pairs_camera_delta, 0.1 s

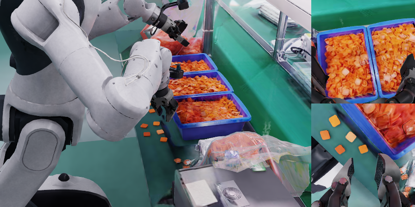R 33 36 1300, 19 66 73, 86 25 -44, 36. L 121 -252 1563, 82 47 34, 5 53 -85, 121. Camera 787, 0 -86 -51

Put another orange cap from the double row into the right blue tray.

R: position x=-18 y=+26 z=+7 rotation rx=+0.1 ry=-1.2 rz=-0.8 grip=+1
